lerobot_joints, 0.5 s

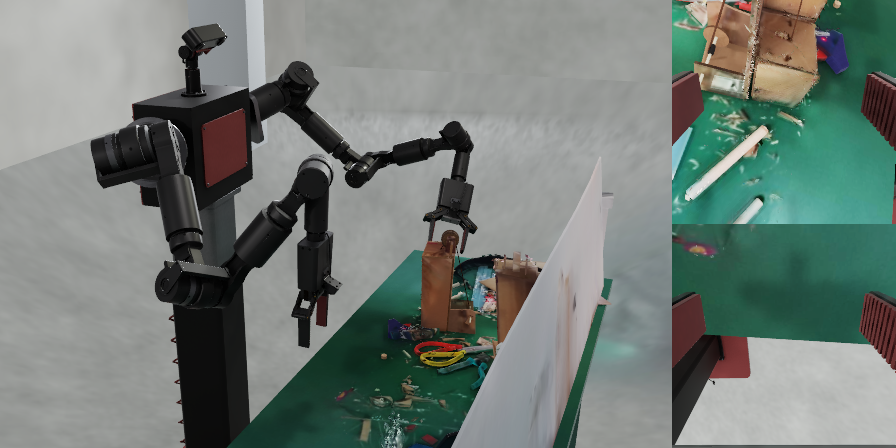R joints -70 61 125 -110 44 143 15, 433 -435 212, -4 -1 -100, -1 -100 1, 86. L joints 40 79 -109 -61 -59 96 51, 571 240 171, 3 -76 -65, -94 -24 23, 86. Camera 932 -1678 948, -32 88 -34, 94 34 0
{"right_j1.pos": -69.7, "right_j2.pos": 61.5, "right_j3.pos": 124.9, "right_j4.pos": -110.3, "right_j5.pos": 43.6, "right_j6.pos": 143.3, "right_j7.pos": 15.5, "right_grip.pos": 100, "left_j1.pos": 40.0, "left_j2.pos": 79.4, "left_j3.pos": -108.9, "left_j4.pos": -60.6, "left_j5.pos": -58.8, "left_j6.pos": 96.0, "left_j7.pos": 51.2, "left_grip.pos": 100}

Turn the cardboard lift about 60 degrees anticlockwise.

{"right_j1.pos": -69.7, "right_j2.pos": 61.5, "right_j3.pos": 124.9, "right_j4.pos": -110.3, "right_j5.pos": 43.6, "right_j6.pos": 143.3, "right_j7.pos": 15.5, "right_grip.pos": 100, "left_j1.pos": 37.7, "left_j2.pos": 81.2, "left_j3.pos": -111.5, "left_j4.pos": -50.1, "left_j5.pos": -61.2, "left_j6.pos": 87.0, "left_j7.pos": 69.7, "left_grip.pos": 100}
